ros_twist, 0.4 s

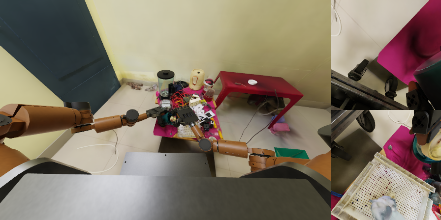R 572 -73 128, 9 42 -91, -98 20 0, 33, tips -93 -76 147, -105 -125 148, -66 -123 145, -37 -90 43, -19 -109 34. L 584 9 56, -49 -32 -81, 87 -25 -42, 44, tips -96 52 164, -120 139 137, -77 139 145, -37 90 39, -18 109 33. Base. Camera 97 -2 774, 67 1 -74, 2 -100 0

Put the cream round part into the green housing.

right_twist: {linear: {x: 0.006, y: 0.026, z: -0.018}, angular: {x: 0.00, y: 0.00, z: 0.00}}
right_gripper: {position: 0.060}
right_thumb: {thumb_x: -0.001, thumb_y: 0.004, thumb_z: 0.004}
right_index: {index_x: -0.013, index_y: -0.020, index_z: 0.012}
right_middle: {middle_x: -0.038, middle_y: -0.055, middle_z: 0.017}
right_ring: {ring_x: 0.000, ring_y: 0.000, ring_z: 0.000}
right_little: {little_x: 0.000, little_y: 0.000, little_z: 0.000}
left_twist: {linear: {x: 0.000, y: -0.001, z: 0.001}, angular: {x: 0.00, y: 0.00, z: 0.00}}
left_gripper: {position: 0.038}
left_thumb: {thumb_x: 0.000, thumb_y: 0.000, thumb_z: 0.000}
left_index: {index_x: 0.000, index_y: 0.000, index_z: 0.000}
left_middle: {middle_x: 0.000, middle_y: 0.000, middle_z: 0.000}
left_ring: {ring_x: 0.000, ring_y: 0.000, ring_z: 0.000}
left_little: {little_x: 0.000, little_y: 0.000, little_z: 0.000}
cmd_vel: {linear: {x: 0.000, y: 0.000}, angular: {z: 0.002}}
